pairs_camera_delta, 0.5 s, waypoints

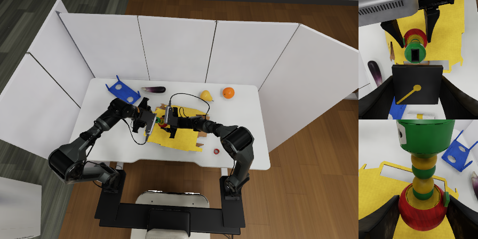R -85 15 1017, -77 -1 63, 11 -99 12, 58. L -152 -9 903, 28 15 95, -31 95 -6, 54. Camera 1067, 1 -46 -89

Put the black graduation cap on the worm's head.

R: position x=+0 y=+0 z=+0 rotation rx=+0.1 ry=+0.0 rz=+0.0 grip=-11 | L: position x=+3 y=+0 z=-5 rotation rx=-0.5 ry=+0.9 rz=-0.3 grip=-5
